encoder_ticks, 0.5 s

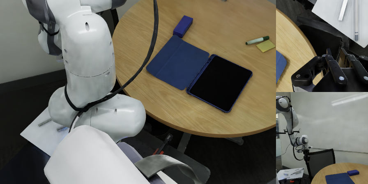R joints 23 4 27 -152 -22 145 36, 265 276 91, 5 -23 -97, -53 82 -22, 27. Camera -333 -362 1120, 48 34 -81, 57 -82 0
2307,2097,2351,323,1795,3699,2452,27

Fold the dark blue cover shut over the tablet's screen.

2299,2179,2294,455,1696,3570,2544,27
